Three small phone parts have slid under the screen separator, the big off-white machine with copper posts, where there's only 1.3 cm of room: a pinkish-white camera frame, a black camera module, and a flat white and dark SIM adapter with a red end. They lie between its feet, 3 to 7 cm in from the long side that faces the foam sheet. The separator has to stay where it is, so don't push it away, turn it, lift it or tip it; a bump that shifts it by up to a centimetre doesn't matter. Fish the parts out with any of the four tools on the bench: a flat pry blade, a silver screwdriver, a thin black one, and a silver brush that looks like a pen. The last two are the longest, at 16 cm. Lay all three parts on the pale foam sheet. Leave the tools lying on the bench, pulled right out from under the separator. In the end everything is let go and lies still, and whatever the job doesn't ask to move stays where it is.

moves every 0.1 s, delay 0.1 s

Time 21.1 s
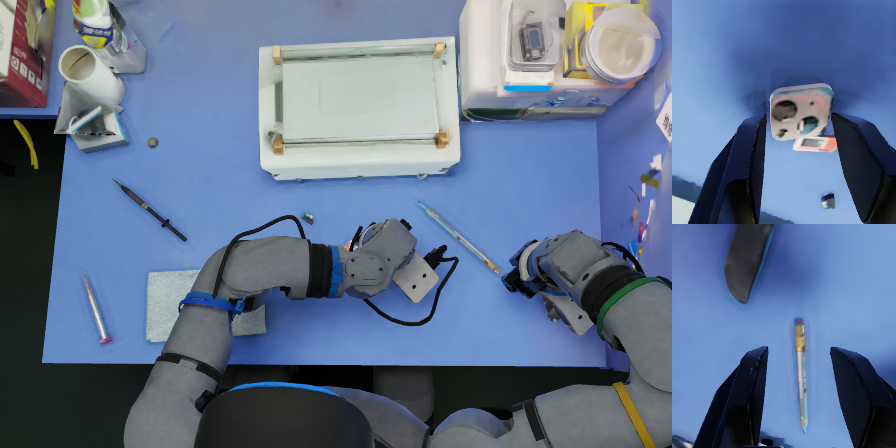C580 R558698267497600502427499432037e566617240 L510711276493599509431501428017e472654262

R499499502 L498503498499500501483
R500499502 L498503498
R500499503 L497503499
R500499502 L497503499
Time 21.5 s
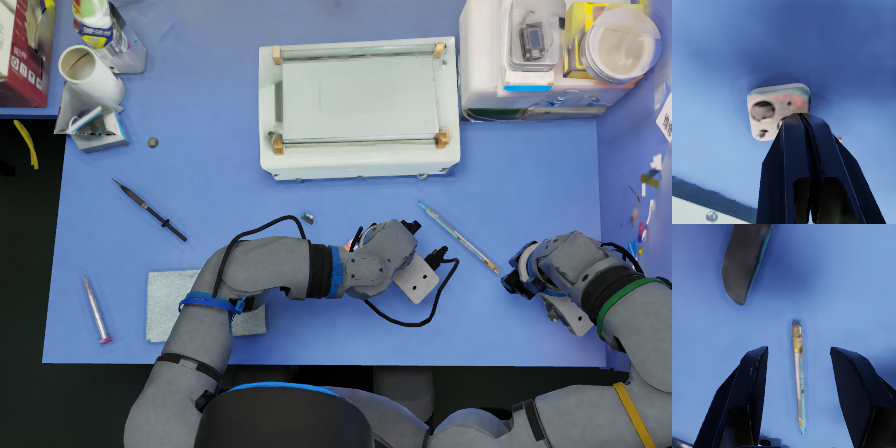C580 R558698267497600502427499432037e566617240 L510711276493599509430501428000e472654262

R500499502 L498502498
R500499502 L498502498
L498502498
L498502498
L498502498
L498502499
L498502499
L498502498
L498502498
L498498499
L499495499
L501493501499500500520
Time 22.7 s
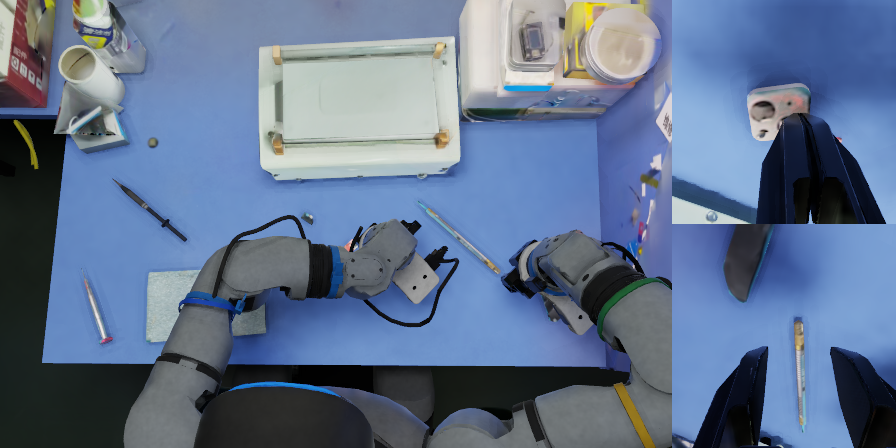C580 R558697267497600502427500432037e566617240 L509711275492599508430500428000e472653262

L504492504500501500520
L507493507500502499535
L507495508500502499523
L507496505500503499522e507490501
